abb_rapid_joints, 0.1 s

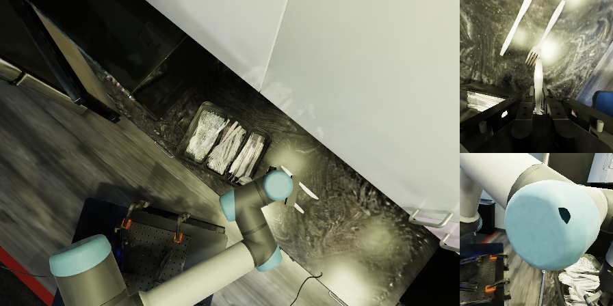R joints -240 -61 83 -112 -90 38, 449 -519 135, 0 0 -100, -99 15 0, 10. Camera 431 -397 1207, 11 1 -99, 9 -100 0
MoveAbsJ [-240.3,-60.7,82.8,-112.5,-90.1,38.1], vmax, fine, tool0;
g_MoveTo 10.5;

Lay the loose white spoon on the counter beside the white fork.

MoveAbsJ [-247.7,-59.0,84.8,-115.8,-89.9,49.8], vmax, fine, tool0;
g_MoveTo 0.0;
